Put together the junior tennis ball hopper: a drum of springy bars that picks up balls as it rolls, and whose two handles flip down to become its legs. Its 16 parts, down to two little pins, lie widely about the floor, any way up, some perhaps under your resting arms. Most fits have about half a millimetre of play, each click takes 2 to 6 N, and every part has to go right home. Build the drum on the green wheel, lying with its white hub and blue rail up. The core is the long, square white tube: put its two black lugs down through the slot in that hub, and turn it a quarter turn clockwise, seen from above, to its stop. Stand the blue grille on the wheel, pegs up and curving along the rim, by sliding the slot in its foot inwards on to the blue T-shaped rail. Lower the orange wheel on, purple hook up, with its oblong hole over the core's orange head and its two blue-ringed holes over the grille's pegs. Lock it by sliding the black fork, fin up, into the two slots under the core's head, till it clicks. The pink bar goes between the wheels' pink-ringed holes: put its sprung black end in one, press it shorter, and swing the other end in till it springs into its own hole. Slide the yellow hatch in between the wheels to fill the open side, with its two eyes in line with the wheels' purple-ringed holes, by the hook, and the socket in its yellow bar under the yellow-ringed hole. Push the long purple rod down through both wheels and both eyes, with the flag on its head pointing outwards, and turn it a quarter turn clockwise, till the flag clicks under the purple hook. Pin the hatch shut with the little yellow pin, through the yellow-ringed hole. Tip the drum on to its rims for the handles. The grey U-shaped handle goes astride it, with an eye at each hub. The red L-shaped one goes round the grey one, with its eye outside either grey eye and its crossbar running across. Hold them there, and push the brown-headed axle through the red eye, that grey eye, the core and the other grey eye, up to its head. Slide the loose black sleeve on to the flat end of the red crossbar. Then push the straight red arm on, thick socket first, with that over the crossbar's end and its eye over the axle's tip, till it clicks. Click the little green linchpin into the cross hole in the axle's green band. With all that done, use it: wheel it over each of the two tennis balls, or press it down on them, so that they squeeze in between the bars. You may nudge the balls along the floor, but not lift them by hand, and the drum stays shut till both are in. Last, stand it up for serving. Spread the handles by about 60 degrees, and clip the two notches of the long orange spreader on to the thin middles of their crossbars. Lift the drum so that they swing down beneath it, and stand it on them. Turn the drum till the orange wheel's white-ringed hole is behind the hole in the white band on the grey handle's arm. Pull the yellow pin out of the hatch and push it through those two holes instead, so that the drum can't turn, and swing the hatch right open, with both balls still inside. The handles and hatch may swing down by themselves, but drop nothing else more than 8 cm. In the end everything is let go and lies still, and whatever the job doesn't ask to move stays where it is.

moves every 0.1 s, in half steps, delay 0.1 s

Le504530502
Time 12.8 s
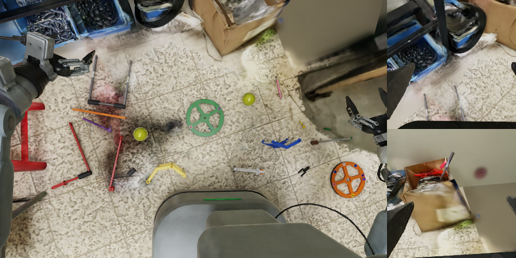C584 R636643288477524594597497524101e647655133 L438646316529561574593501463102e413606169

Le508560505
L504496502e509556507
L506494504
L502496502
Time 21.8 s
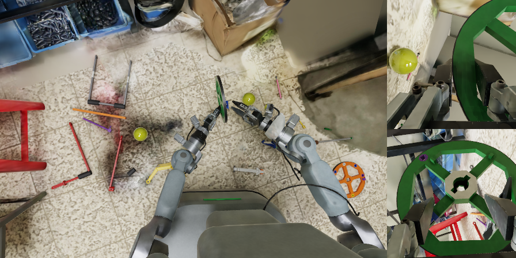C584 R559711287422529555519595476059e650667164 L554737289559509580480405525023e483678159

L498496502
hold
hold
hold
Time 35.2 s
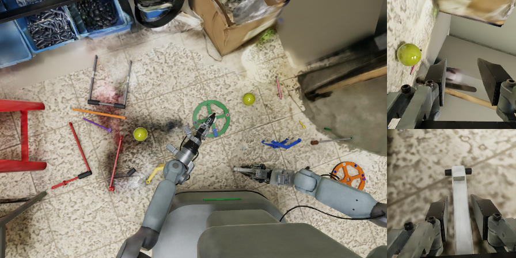C584 R585773212428569508510499599028e677642185 L546735279559508580480405524035e471673152

R496506504500500500472
R500502502500500500472
R500500500500500500484
R500500500500500500485
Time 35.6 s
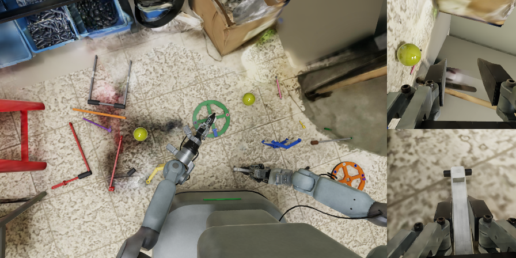C584 R584774213428569508510499599016e677642185 L546735279559508580480405524035e471673152

R500500500500500500485
hold
R500488500 L486518495476500498500
R500476500 L473536492454502494500
R500466502 L465530491450502492500
R496462504 L466530495450502494500
R513440515512492497490 L468530493452502494500
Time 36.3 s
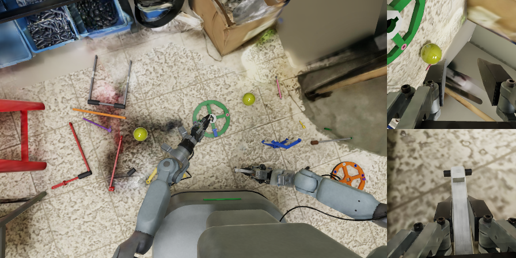C584 R585770212429570508510500599016e679638185 L540744276561532573477420555035e467671150

R532420527523482492490 L466530495452502494500
R551404542531474486490 L464530499450502494500
R552392548537468487490 L464530501452502494500
R548400550541466487490 L464532501452502494500
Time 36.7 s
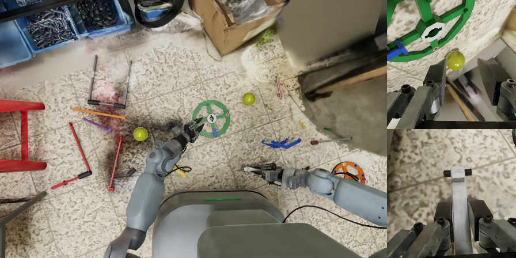C584 R596752218434575510490478597016e687621184 L533752273565556552474452584035e464671156

R538412547541466487490 L462538499450500494500e520522552
R520432546541468489490 L460538501450500496500e536528557
R510448547543468491490 L464536501448498494500
R501460542543466491490 L473532508462500495500
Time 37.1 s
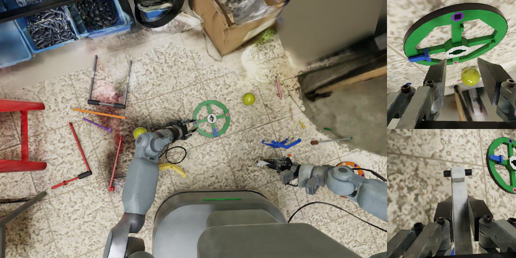C584 R602739227438577517467455583016e690608183 L527760270568568529475484595035e466674165

R500466544543466489490 L485530509474500496500e540520553
R492474546543466493490 L504528502486500499500e556522527
R490478545545466496490 L519520510
R486488543545464494490 L517514507
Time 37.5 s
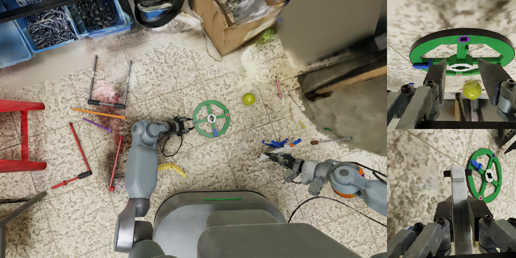C584 R602733235437574525445435552016e691605183 L526766271569570518475500597035e472677174

R483492543543464493490 L513512507
R478492544543464495490 L510506505e534510505
R482496547545464496490e494536498 L506502502e534510501
R480498545542462497490e492542497 L504496504
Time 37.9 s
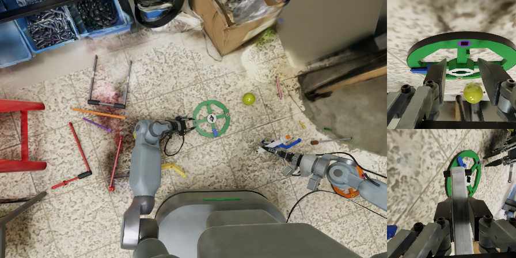C584 R597732244431566530432427505016e690611184 L528768272569570518475500597035e476679176

R479502542538462497490
R479502542538460497490
R476500546540460497490
R474504548540460497490
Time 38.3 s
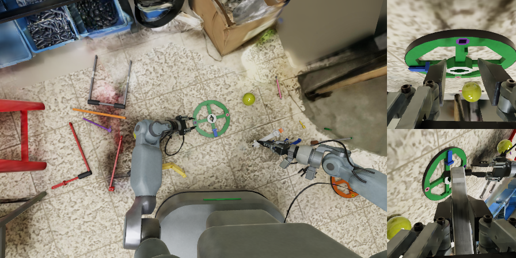C584 R593732250425560526434432468016e688618186 L528768272569570518474500597035e478679175

R468506546538458497490
R464510543537458495490 Le512502501
R462512543535456493490 Le512502501
R454512542535456495490
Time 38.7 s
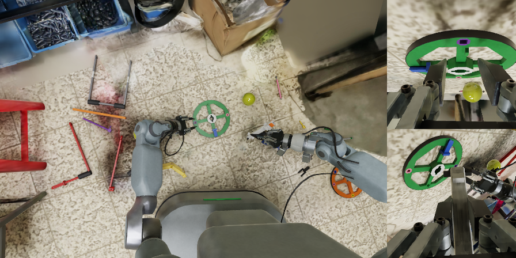C584 R584735259419557514453451427016e682630194 L528768272569570518474500597035e479679175

R452512546535456495490
R444518542531454492490
R436518543531454492490
R420522542529454490490
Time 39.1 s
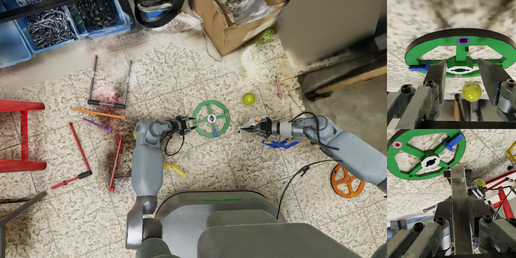C584 R574738266419559502477471407016e675638205 L528768272569570518474500597035e479680175

R412528541527454486490
R404526540529452486490
R404528540529450486490
R429536532521464490490
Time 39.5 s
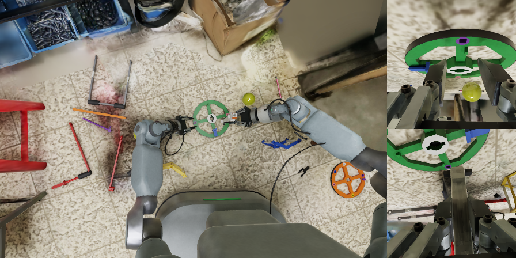C584 R555744273428568487511492401016e660645222 L528768272569570518474500597035e479680175

R452542526513476493490
R489562511504490494490e452496546
R500562506e463494535
R516562501
